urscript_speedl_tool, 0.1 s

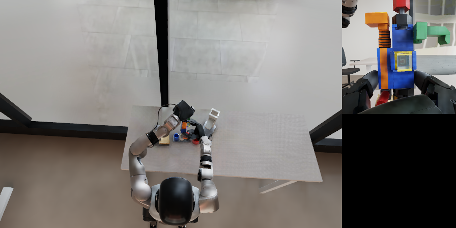R 83 1064 497, -96 -26 10, 10 2 99, 52, tips -14 48 130, -15 109 127, -47 42 59. L 78 930 517, 4 88 47, 86 -27 44, 0, tips 3 81 120, 4 87 125, 45 42 56. Camera 1254, 1 88 48, 100 -1 0

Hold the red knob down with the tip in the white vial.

speedl(in_tool([0.000, 0.000, 0.000, 0.00, 0.00, 0.00]), a=5) # right
rq_move(158) # right
set_thumb([0.000, 0.000, 0.000]) # right
set_index([0.000, 0.000, 0.000]) # right
set_middle([0.000, 0.000, 0.000]) # right
speedl(in_tool([-0.012, -0.008, 0.026, 0.00, 0.00, 0.00]), a=5) # left
rq_move(255) # left
set_thumb([0.000, 0.000, 0.000]) # left
set_index([0.000, 0.000, 0.000]) # left
set_middle([0.000, 0.000, 0.000]) # left
